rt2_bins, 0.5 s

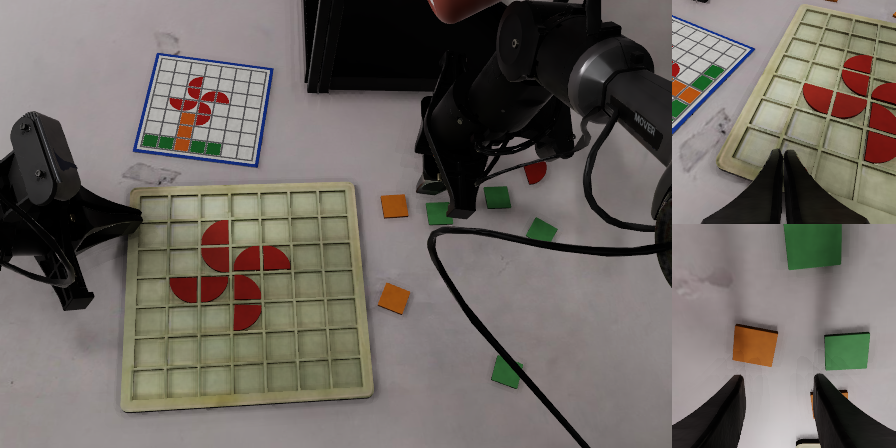R 413 -175 29, 7 16 -98, -100 4 -7, 38. L 347 116 32, 30 -77 -56, -93 -38 2, 0. Camera 5 -1 702, 45 -10 -89, -3 -99 10

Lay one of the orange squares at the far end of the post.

0 135 121 124 133 134 106 157 128 128 128 128 128 128 255
